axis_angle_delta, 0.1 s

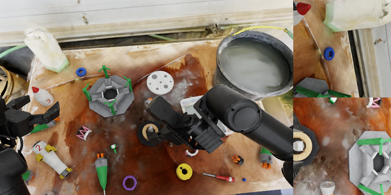R 353 -47 101, 30 39 -87, 80 -60 0, 48. L 482 337 128, 79 -23 -57, -29 -96 -1, 108. Camera 155 -5 761, 44 -3 -90, -7 -100 0

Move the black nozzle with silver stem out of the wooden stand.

right position: 0.2 0.2 -0.6; rotation: 0.55 0.68 0.49 0.2; gripper: 4.6
